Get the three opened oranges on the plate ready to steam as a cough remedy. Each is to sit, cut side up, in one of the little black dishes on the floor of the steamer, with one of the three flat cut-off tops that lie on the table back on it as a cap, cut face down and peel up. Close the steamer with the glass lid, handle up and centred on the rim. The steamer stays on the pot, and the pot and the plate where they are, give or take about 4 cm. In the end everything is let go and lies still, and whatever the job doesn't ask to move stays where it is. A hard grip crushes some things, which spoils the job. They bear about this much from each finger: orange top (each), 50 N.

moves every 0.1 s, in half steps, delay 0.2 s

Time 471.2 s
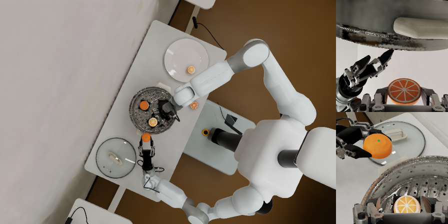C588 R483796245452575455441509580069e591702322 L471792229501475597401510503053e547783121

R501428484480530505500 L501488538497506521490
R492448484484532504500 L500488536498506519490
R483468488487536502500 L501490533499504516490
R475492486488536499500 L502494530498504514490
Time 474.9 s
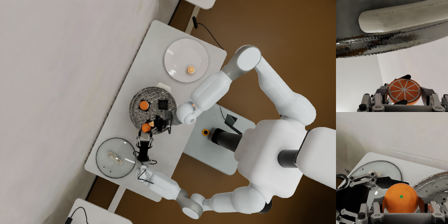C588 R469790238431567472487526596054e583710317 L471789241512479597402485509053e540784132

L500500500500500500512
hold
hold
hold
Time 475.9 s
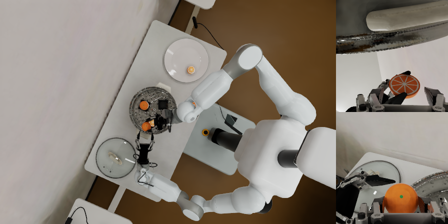C588 R470789240432567471485526596054e585709319 L471790234511479597401490509068e543783128

R512532523514474497500 L546502488496498466500
R512542516516470496500e502506504 L563500500496502464500
R513546513516468496500e496504497 L563496506496502464500
R514548511516466496500 L563496505496500464500
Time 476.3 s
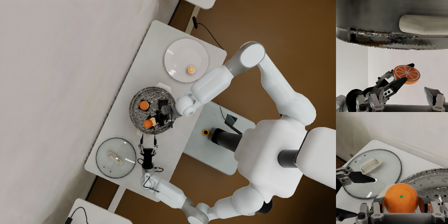C588 R472795244439571465467517593054e586708320 L478791230504480598401513507068e550782117

R515550508518466496500 L563496505495500462500
R512544505518466496500 L563496505495500462500
R512544505518466496500 L562494507496500464500
R507538505516468496500 L559498506496502464500
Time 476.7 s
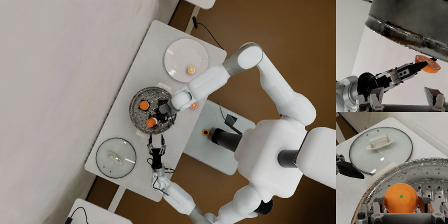C588 R476804245451577460445508583054e584708318 L488791231498483599409541505068e558778106

R504530503513472496500 L552496505497502468500
R498516501508484498500 L533496504497500481500
R496514500504494500500 L529498504497500486500
R499518498e489498487 L525500501498500483500
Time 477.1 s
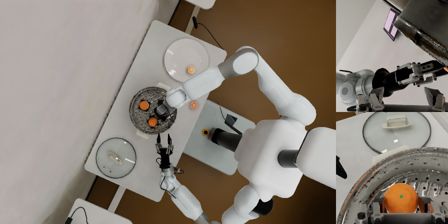C588 R477810246460582458430503572054e581707314 L498790232494487599420560503068e563773098

R501520497e490500489 L526500503498500483500
R501514497 L517500503497500490500
R499510498 L516498501498500492500
R501512497 L513500500499500489500
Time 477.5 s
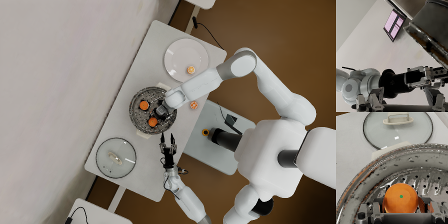C588 R477813246461582459430502571054e579707312 L502790232492489599426568502068e565771095

R501514497 L517502503499500489500
R499514498 L517502503497500490500
R497514499 L516500501497500490500
R498508501 L509498500
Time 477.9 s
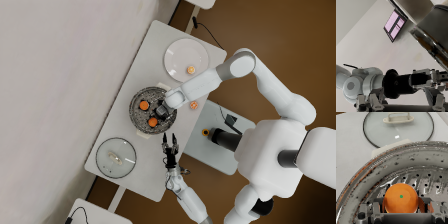C588 R477815246461582459430502571054e579708312 L504790232491490599432573501068e566769094

R500504500 L504500500
hold
hold
R499502498501498502527 L500500500500500500512
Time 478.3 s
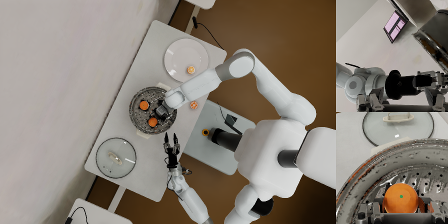C588 R477816246461582459430502571054e578709312 L505790232491491599434575501068e566768093

R499500498501498502527 L500500500500500500512
R502502499500500500520 L501500502500500500509
R502502499500500500505
hold
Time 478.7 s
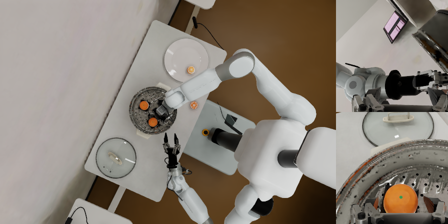C588 R477817246461582459429501571079e579709312 L505790232491491599434575501079e566768093

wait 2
R506474508 L515504504500500487500
R514448515 L531506505498498474500
R517434534496500502500 L544508507497498468500
R518436545490498503500 L546508508497498468500
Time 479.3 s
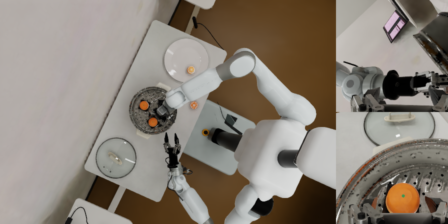C588 R479813247461583459429502570079e581707314 L507791233489492599441581500080e567767092

R512456543492500502500 L535506507497500477500
R514466551492502502500 L530506505499500480500
R522464554488498504500 L525508505500498478500
R523460569488500504500 L530512507498498474500
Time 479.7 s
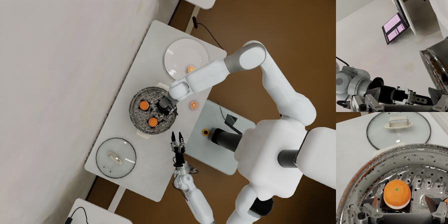C588 R483804254461579453428505569079e589702320 L514793234486496599458591498080e569764089

R514472551492502502500 L522508505498498483500
R519482551 L523508506499498485500
R530488556496500500500 L523514506498496479500
R533486571494500501500 L529516510499498476500
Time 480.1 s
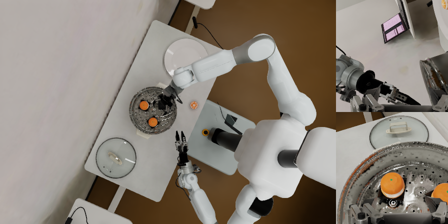C588 R487799264461576448427509568079e597701326 L518795235484499599472596496080e571763088

R521490552e538510528 L521508507501498484500
R523498551e538512526 L520510508500498482500
R533502553499502498500 L522516509499496476500
R541506564501502497500 L529520513498496474500
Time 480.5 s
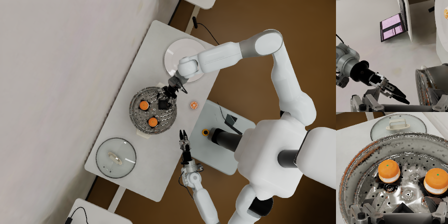C588 R493797275461575446427510567079e604702331 L522797237482502598486599495080e572763088

R523502542 L519512506499498485500
R525504541501502497500 L517510507501496484500
R536510549503500496500 L519520511500494478500e521520505
R539514561505502497500e542516522 L527522513501496475500
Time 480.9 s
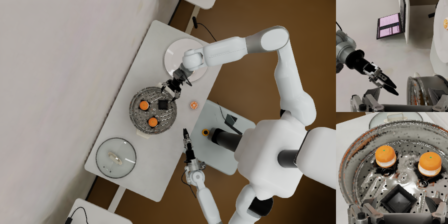C588 R499799284462576447427511568079e611703335 L526800238479506598501600494080e574765088

R540516558505502497500e544518521 L524522513500494473500
R541516556503502496500 L525526514499494471500
R537516553503502496500 L525524514501494475500
R536518554504502496500 L521526514501494475500
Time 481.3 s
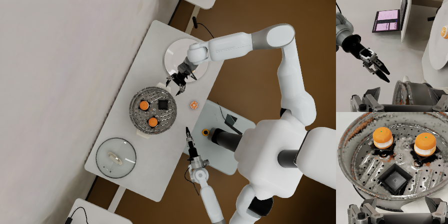C588 R508803295464579450428510568079e618704338 L531805241477511597521598494080e578769090

R539520556506500495500 L521530516501492470500
R534518550505500497500e530514512 L518526513501492475500
R533518553505502497500e533518513 L519528515501494475500
R537524553504502496500 L520534517499492471500
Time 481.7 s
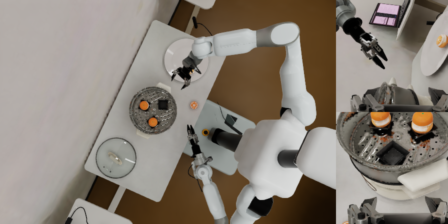C588 R515807305467582454428509568079e623705339 L534811244474514596539592496080e582774092

R531520545504502496500 L514530515499492476500
R531524545507502496500 L514532515499492476500
R536528549507502496500 L515542517498490470500
R529522539504502496500 L513534513499492476500
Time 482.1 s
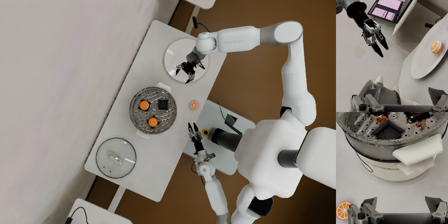C588 R522812314469585457428509569079e627707341 L538817248473519594555583499080e586780096

R529524541506502495500 L512534514499492476500
R534530546509500496500e521516505 L513544518500490469500
R527524536507500496500e519516506 L512532516500494478500
R526528534506502495500 L512536514499492476500
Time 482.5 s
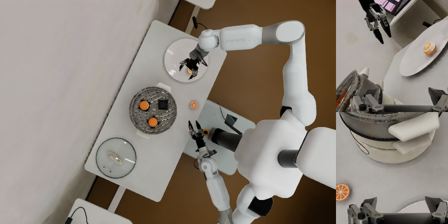C588 R528818323472588462429507570079e630708342 L541824251471525592572570503080e590785100

R531536540509500496500 L512544519500488469500
R527530531507502496500 L512534514500494478500
R527532531508502494500 L512536514497494477500
R529542537510500493500 L512546521497488468500
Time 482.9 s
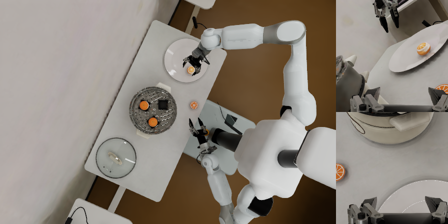C588 R534824329474591467429506570079e632710342 L543831255472530591582556507080e594790105

R522532527507500496500 L511532517500492478500
R522532527509500496500 L512536516500494478500
R529540535511500495500 L512546521500490469500
R533548535512500492500e502520504 L513552527498488465500
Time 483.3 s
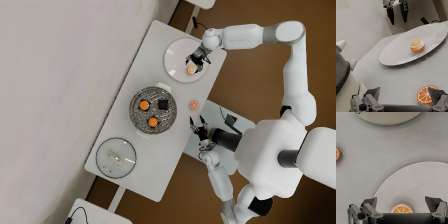C588 R538830335477594473429503570079e632711343 L546837258472535589591540512080e598795111

R529542530510500493500e502520504 L510550524497488468500
R513524518 L503532514499492480500e521518530
R509520513504502498500 L502528513499494485500
R506520513 L502530513500492482500
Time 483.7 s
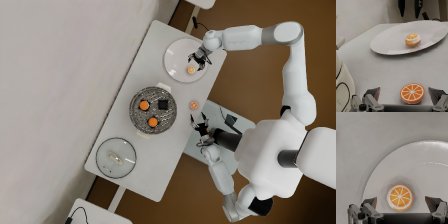C588 R544838340482596479429502570079e632714343 L548846263474541587596520519080e602800118

R507520510504500498500 L503528514500494482500
R504514507 L499520507498496487500
R499510503 L496516506498496492500
R499512503 L497516508498496492500
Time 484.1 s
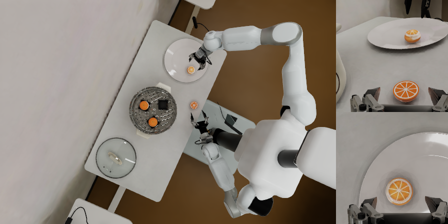C588 R545841342482596481429501571079e632715343 L549850266476544587597509523080e605802123

R498512501 L497518508499496489500
R497512499 L497516508499496489500
R496510500 L497516508498496492500
R496508500 L497514508498496492500
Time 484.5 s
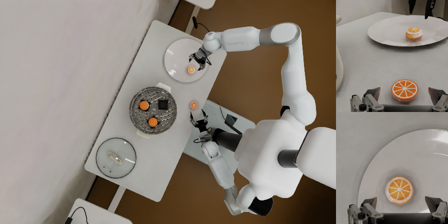C588 R545844342483597481429501571079e631716343 L549853268476545586597503525080e606803126

R496504500 L496510502
L497506499
R496498500 L499504498
R496498502 L499504498
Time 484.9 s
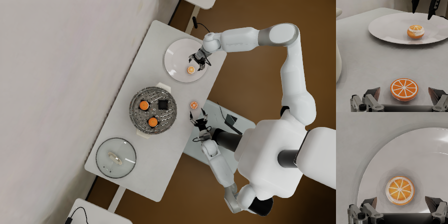C588 R545845342483597481429501571079e630716343 L549854269476547585596500527080e606804128

L499504498
hold
hold
hold
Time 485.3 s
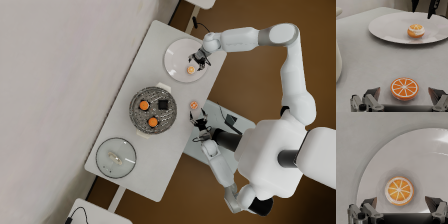C588 R544845342482597481429501571079e629717343 L549854269476547585596500527080e606804128

hold
R496520496 L498514514
R494538492 L497524526
R498544487 L499526530
R500528491 L499518516
R499522494 L498514514e479504506
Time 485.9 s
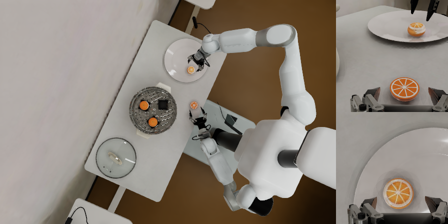C588 R543850341482597481429501571079e627719343 L548858273476547585596499527080e605806131

R496520497 L496512515e476504505
R500522496 L498512514
R498518496 L499510512
R497516495 L500508513
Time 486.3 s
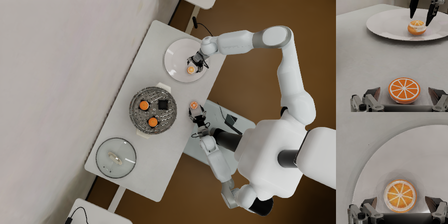C588 R543854340482597481429501571079e625721342 L547860275476547585596500527080e602807134

R498516496 L497508513
R500516496 L497508513e479502504
R501514497 L498506510e478500500
R499506498 L500504504
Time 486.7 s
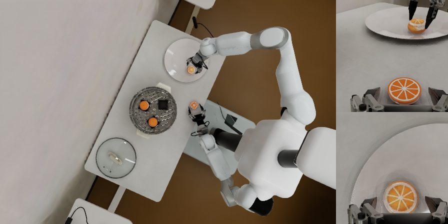C588 R542857339482597481429501571079e623723342 L547862278476547585596499527080e601807136

hold
hold
hold
hold
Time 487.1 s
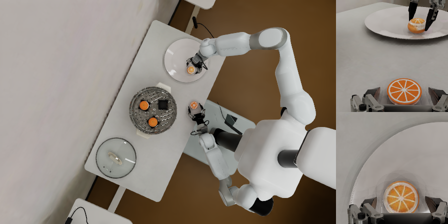C588 R542858339482597481429501571079e623723342 L547862278476547585596500527080e599808136

R502500499500500500460 L502500499501500502464
R502500499500500500460 L502500499501500502464
R500500500500500500469 L502502499500500500474
R500500500500500500488 L502502499500500500492
R500500500500500500491 L500502500500500500492
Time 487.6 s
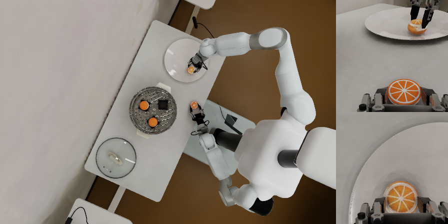C588 R542858339482597481429501571047e623723342 L547862278476546585596500527053e598807135

R500500500500500500491 L500502500500500500492
R500500500500500500491
R500476500 L498472496499504507490
R500452500 L497442495500506513490
R490420494 L491414491502510526490
R484402486 L487408487504512534490
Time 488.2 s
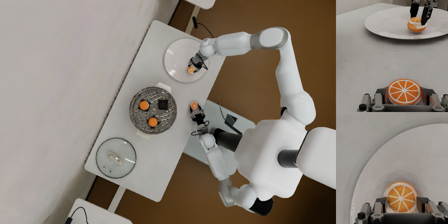C588 R542854339483597481429501571047e624720342 L546858277476547585597505525054e597806133

R473406478498500501490 L486428485503510532490
R471422477e516480501 L488444488502508526490
R470430475497500504490e512486501 L490454489503508523490
R476450478 L490462494502506517490
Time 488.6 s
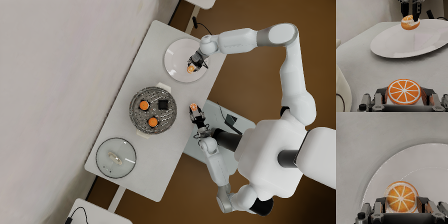C588 R539837335484597481430502571047e628714342 L544846273473541587595526518054e593804126

R482452482 L492466493502506517490
R479444477497500499490 L491460491502508521490
R470432470 L488460486501508524490
R474450479499500503490 L492464493502506517490
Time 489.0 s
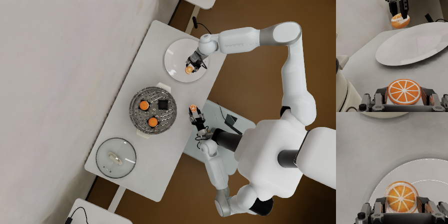C588 R535827331482596479430503571047e629711342 L541840271471538588591539513054e589801122

R475452477 L494466492502506517490
R474448470496500502490 L491460491503508523490
R464436464 L489458487503508523490
R475456477e482462487 L494468492502506517490
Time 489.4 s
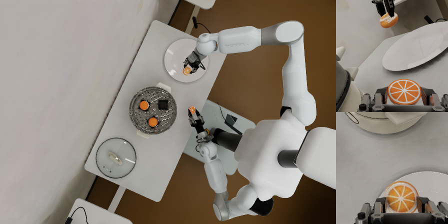C588 R530816326481596477430503572047e627706341 L539834268470533589585552509054e586798117

R472460471498498501490e476460483 L494468492502506517490
R468458467500500500490 L493460490503508523490
R460450460499500503490 L487456487502508526490
R455454455 L488454486501510529490
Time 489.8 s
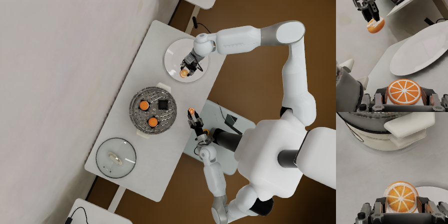C588 R524807320481595476431504572047e623701338 L537828265470529591577564506054e582794112

R453460454497498504490e461466475 L488450484502510530490
R461470461e462462474 L491458487501508524490
R462478468 L489458487502510526490
R454478458499500503490 L485448483503512532490
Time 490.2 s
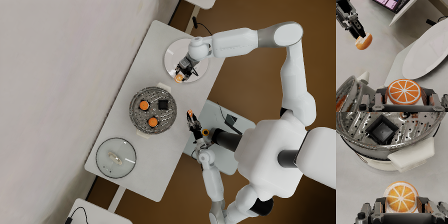C588 R516800311479594473430505572047e618696335 L535821262470524592563577501053e578789107

R465484466 L487462487501506524490
R467492465e464476473 L487460487502506526490
R458492456498498501490e453472463 L482452482502510535490
R452490448499496503490 L475450477501512538490
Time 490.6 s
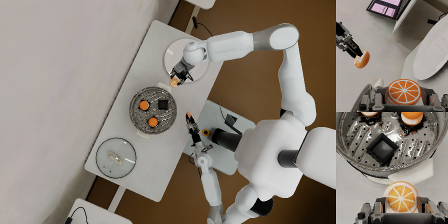C588 R509797304477593472431505572047e611693331 L532814258472517594547588498053e574783103

R451494451 L473448478502510539490
R455500446 L471452477500510540490
R455502444501500502490e450482458 L471454477502510539490
R459508444501502502490e450478453 L463456476502508539490
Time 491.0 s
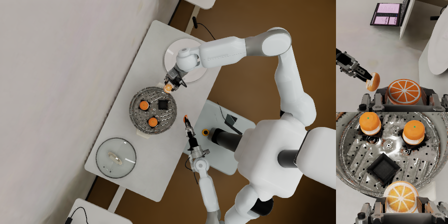C588 R499795294476593471430504571047e602690325 L527805253475510596519598494053e569776098

R465512453504504498490 L461466475499508538490
R473522451505506497490 L459468476500508540490
R480532450505508497490 L456470475502506539490
R499544453507508492490e460488455 L454474476502506539490
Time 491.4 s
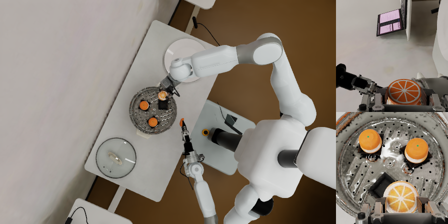C588 R491797284475593474433503574047e593689317 L521797248480503598490599495053e565769095

R513552462509510491490e462482450 L452476475500506540490
R515552477512510492490 L448480477502504539490
R516550479510508493490 L448482477502504539490e494504505
R513548482506506495490 L449488478502504535490
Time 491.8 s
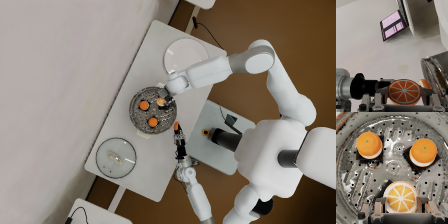C588 R492806277477595481440502580047e586688311 L512793243485497599461592497053e562766094

R512542483502502495490e474496466 L454490483503502528490
R507526492e480484463 L471494490502500517490
R502520504 L477494494503500514490
R499518503 L479492495504502516490
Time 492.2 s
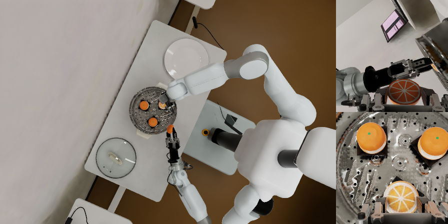C588 R494814274480596483442502582047e582689307 L504792239487493599444583498053e561767095

R500520500 L477496494503500514490
R500516500e490496485 L485496496500500509490
R500512500e491494482 L488496499501500506490
R502512504 L487494497502502508490
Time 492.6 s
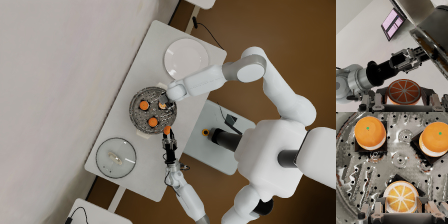C588 R493817274479596483442502582047e580689304 L501791238489491599436577500053e560768096

R499512503 L485496496501500511490
R500514500 L485496496501500511490
R500512500 L490494498502502508490
R500508500 L494496501
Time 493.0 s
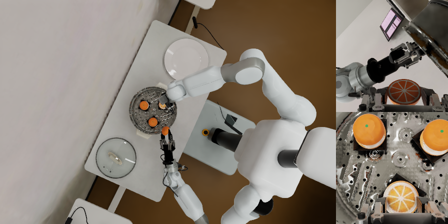C588 R494819274479596484442502582047e579689303 L498791237490490599431572500053e559769097

R499504503 L499496503
L504496503
L503496501
L503496501
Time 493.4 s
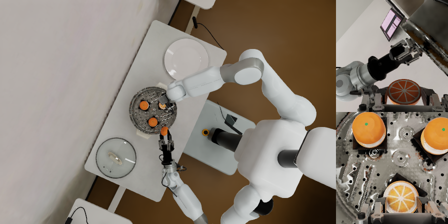C588 R494820274480597484442501582047e579690303 L498791237491490599430571501053e559769098

L501496502
L501496502
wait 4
R500500500500502500523
R500500500500502500523
R502500499500500500517
R502500499500500500506
